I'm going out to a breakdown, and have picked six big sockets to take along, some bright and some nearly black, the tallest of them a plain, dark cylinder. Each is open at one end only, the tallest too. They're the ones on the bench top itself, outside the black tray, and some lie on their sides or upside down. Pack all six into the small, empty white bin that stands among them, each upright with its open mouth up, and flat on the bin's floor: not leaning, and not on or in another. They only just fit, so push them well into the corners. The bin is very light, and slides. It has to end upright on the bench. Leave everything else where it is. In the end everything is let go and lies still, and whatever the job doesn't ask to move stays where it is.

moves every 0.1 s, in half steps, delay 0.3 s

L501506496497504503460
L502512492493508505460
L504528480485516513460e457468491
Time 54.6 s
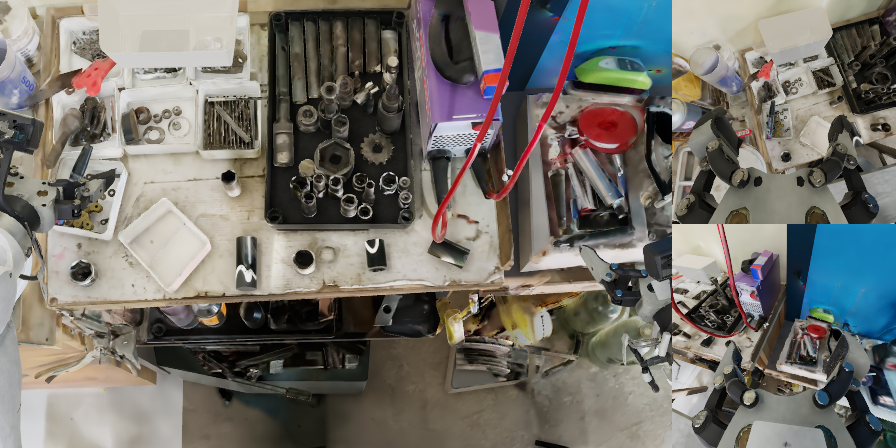C574 R586747319471527592595500531121e586774197 L416743339515560579598503479120e406751222

L504538472480524518460e441454487
L499548465474530525469
L500552463470532526483
L497550465470532524495e459446510
L495550464470532524500e459440510
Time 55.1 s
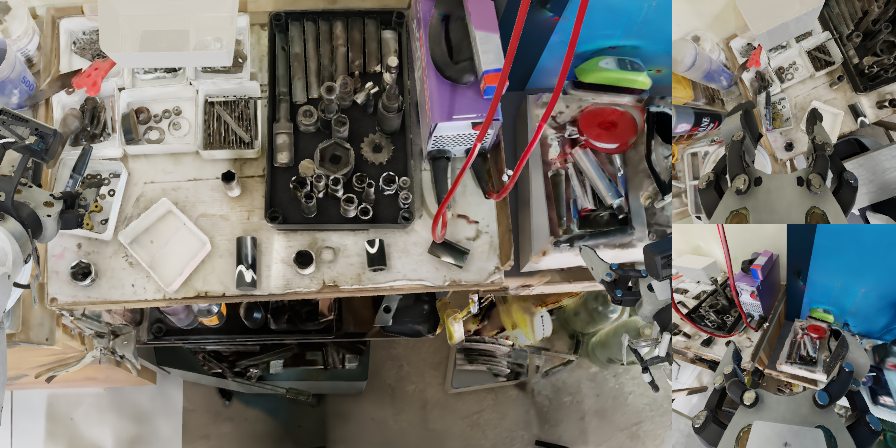C574 R586747319471527592595500531121e586774197 L418750334519571568593510464057e399745221

L486550462469532528500
L490550463470532526500
L484546468468530526500e467418521
L477548466467530528500e471408529
L468546469467530528500
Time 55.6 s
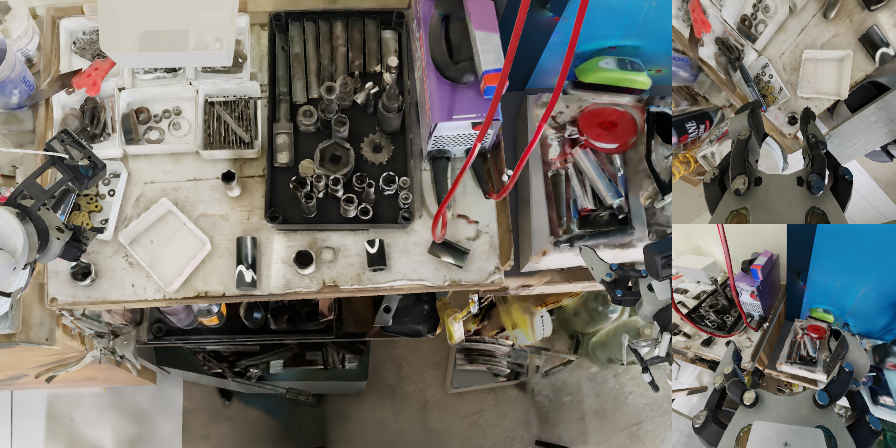C574 R586747319471527592595500531121e586774197 L418764323518590540574514434047e391733224

L468544469468530526500
L470538477475524523500
L475536482479518520500
L488526489487510512500
L495516495495504505500
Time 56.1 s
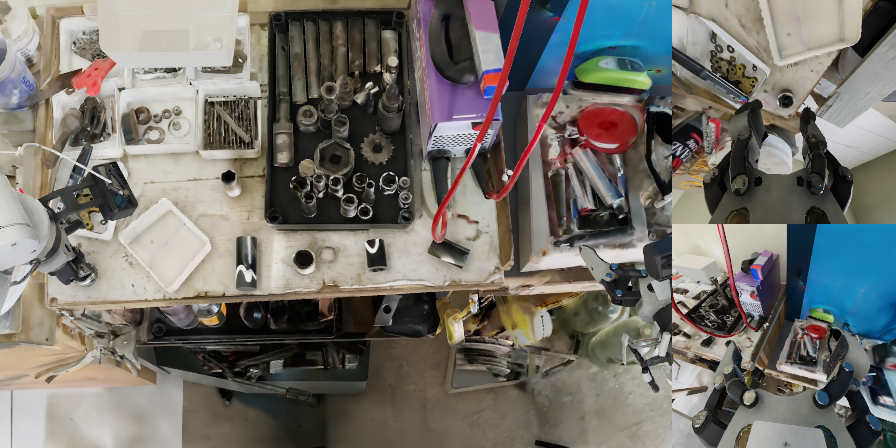C574 R586747319471527592595500531121e586774197 L413777313504600509550506414047e387715231

L496506499e499482504
Le499482504
L496498501
hold
hold
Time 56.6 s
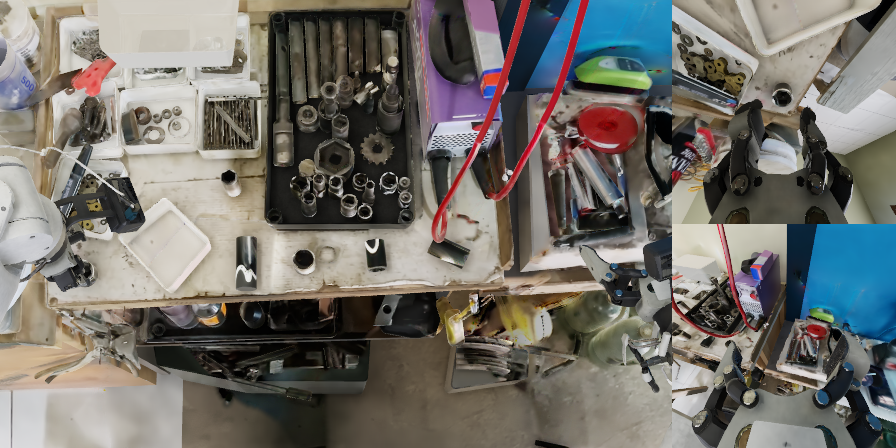C574 R586747319471527592595500531121e586774197 L411782311497600501543502410047e389710235

hold
hold
hold
hold
hold
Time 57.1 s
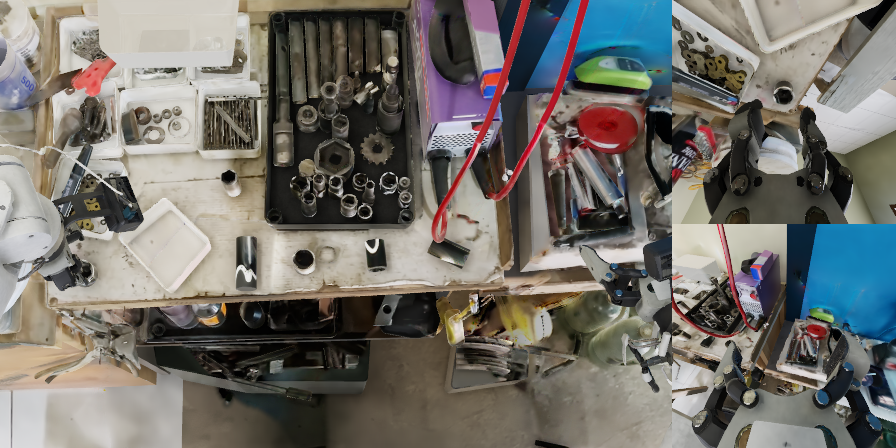C574 R586747319471527592595500531121e586774197 L410782311497600501544502410047e388710235

L500506500
L500514498
L499532496
L499546496e503494507
L499546496e504490509
L493538496
L496524499
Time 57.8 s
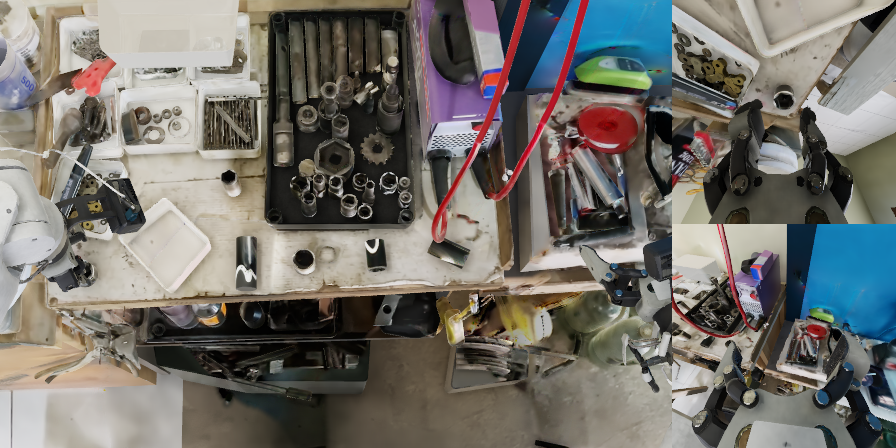C574 R586747319471527592595500531121e586774197 L411786311497600502544503410047e389710235

L498516498
L498508498498502502474e503486507
L498504498498502500474e503482507
L496498501500500502484
L498498502500500502488
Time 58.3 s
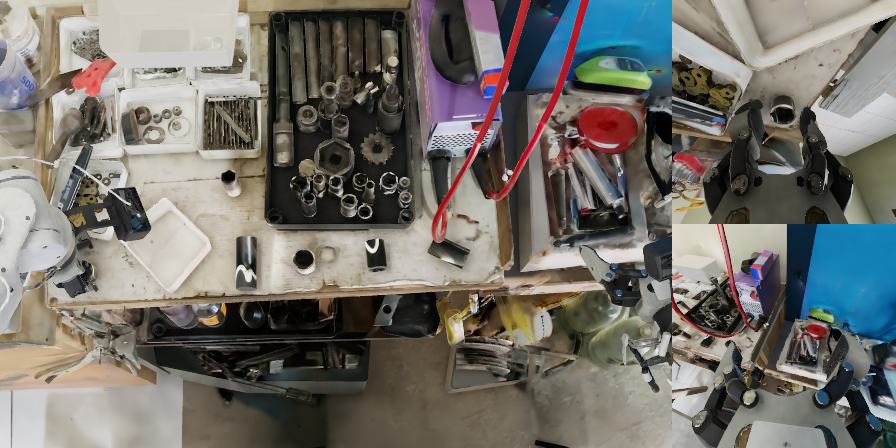C574 R586747319471527592595500531121e586774197 L411793311497600501544502410042e389710236

L500500500500500500488
L500502498500500500488
L498494498
L498488500
L509468506500494500490
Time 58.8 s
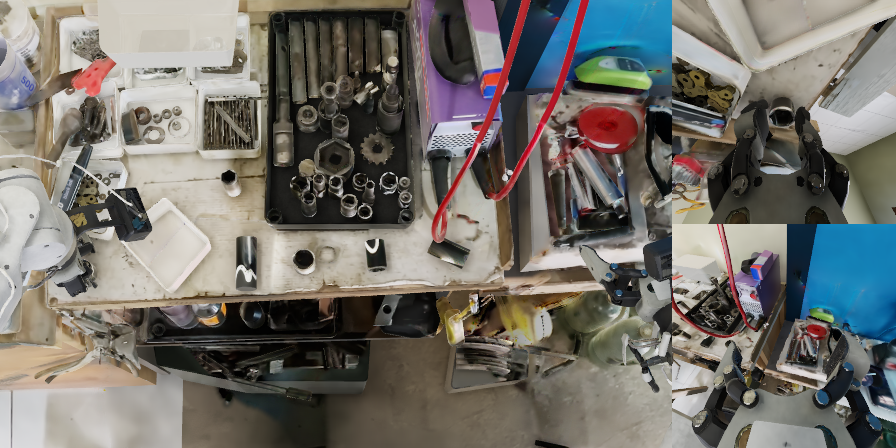C574 R586747319471527592595500531121e586774197 L411793311497600500543502410033e390708237

L518454510502486498490
L542442521502474498490e510464519
L558438525502464500490e520458529
L569446531502458502490
L577458533500454500490
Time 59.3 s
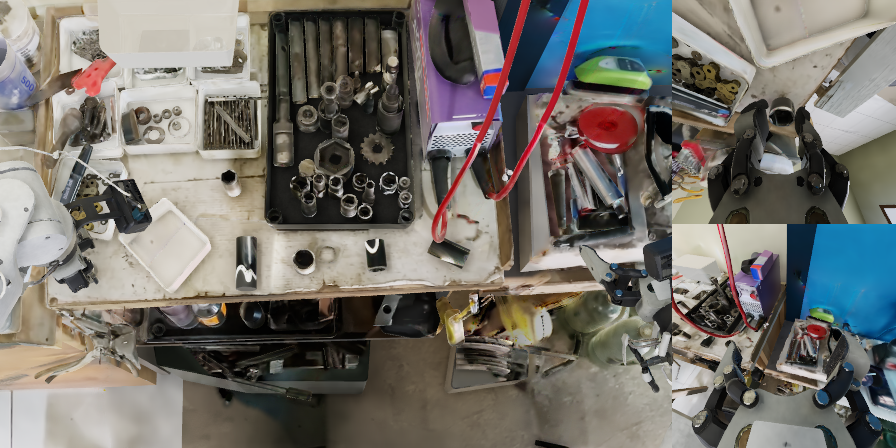C574 R586747319471527592595500531121e586774197 L414787312497600500551501414033e390705238

L585474533500454500490
L589484533500452500490e555478551
L578496527500460500490e552478544
L558502525501468504490
L536508514502480502490
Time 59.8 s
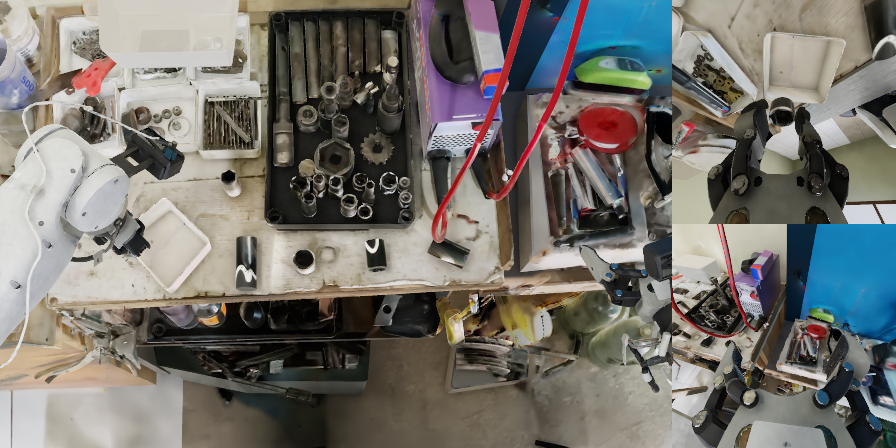C574 R586747319471527592595500531121e586774197 L432777319498600498582501443033e398700248

L523508507502490500490
L505506503e509486506
Le507484506
L495496503
hold
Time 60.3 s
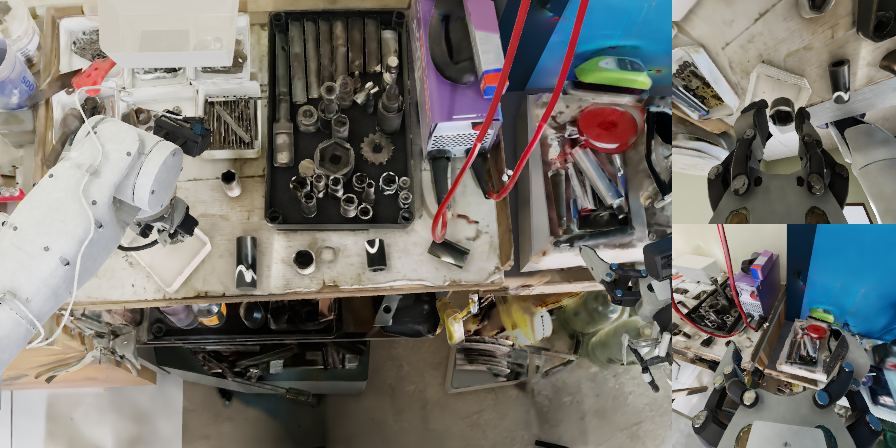C574 R586747319471527592595500531121e586774197 L444778323498600498592501461033e406698254

hold
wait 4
L500504500
L500508500
L500522500
L500536500e511500506
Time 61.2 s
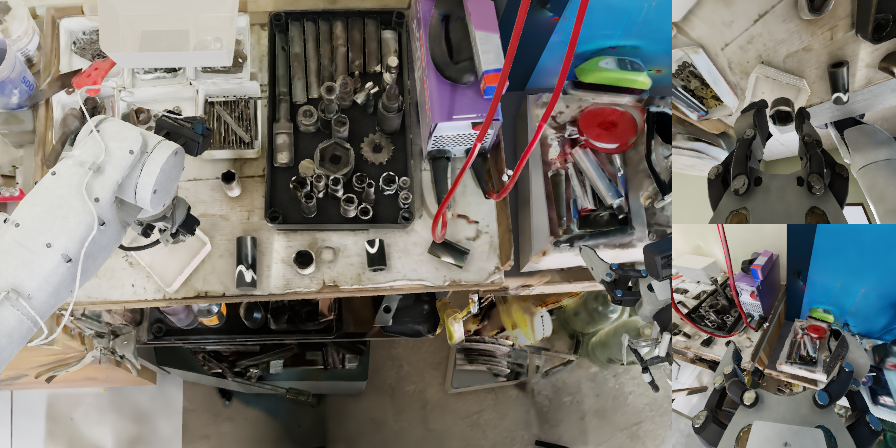C574 R586747319471527592595500531121e586774197 L444778323497600499592502462033e407696255

L497544497e512500509
L492542498
L496540501
L500540498
L500532500
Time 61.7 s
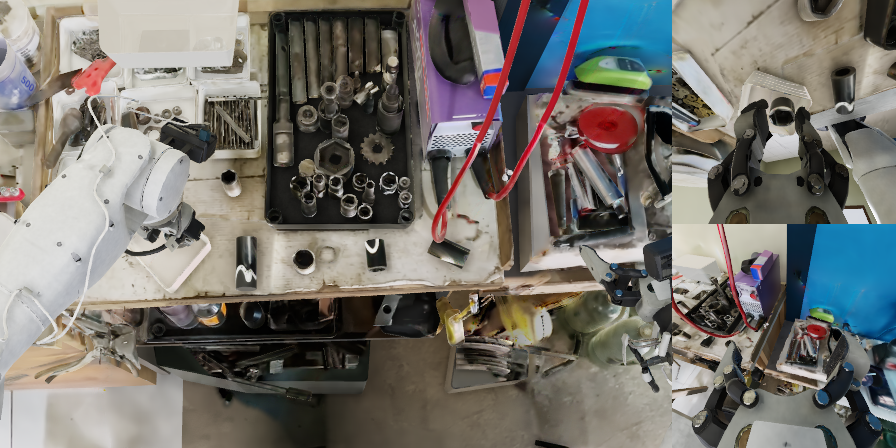C574 R586747319471527592595500531121e586774197 L444785323498600499592502462033e409697256

L500524500
L498514502
L498510500
L498506500e507492504
L498504500e507492504
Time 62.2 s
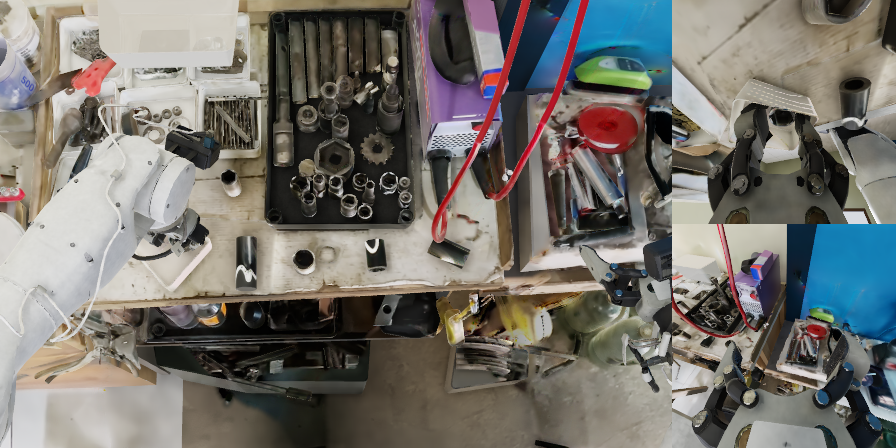C574 R586747319471527592595500531121e586774197 L444792324497600499592502462033e410700257

L496500501500502502514
L498502500500502502507
hold
hold
L500494500
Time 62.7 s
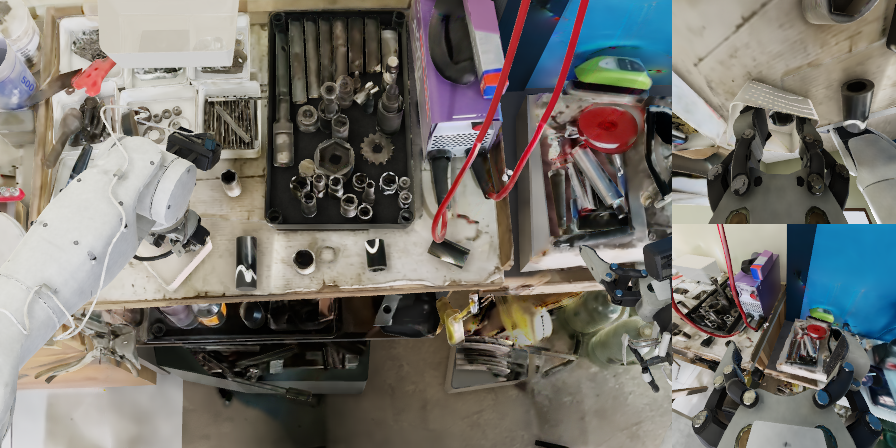C574 R586747319471527592595500531121e586774197 L444793324497600499592502461038e411699257

L500488500
L500468500
L500454500
L512448503500496498500
L525448499
